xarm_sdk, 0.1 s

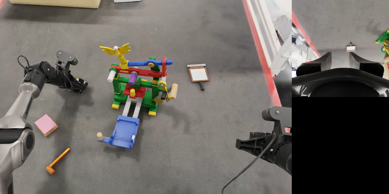R 278 -314 231, 61 -1 -79, 4 100 1, 33. L 604 267 28, 46 -21 -86, 42 91 1, 79. Camera 22 -23 795, 56 0 -83, 1 -100 0
right.set_servo_cartesian([278.1, -313.9, 231.4, 179.2, 37.6, 177.4])
right.set_gripper_position(329)
left.set_servo_cartesian([603.7, 267.5, 28.1, 179.3, 30.4, 154.5])
left.set_gripper_position(786)

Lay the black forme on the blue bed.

right.set_servo_cartesian([278.1, -313.9, 231.3, 179.2, 37.6, 177.4])
right.set_gripper_position(334)
left.set_servo_cartesian([608.3, 262.7, 21.4, 179.4, 29.9, 154.5])
left.set_gripper_position(789)
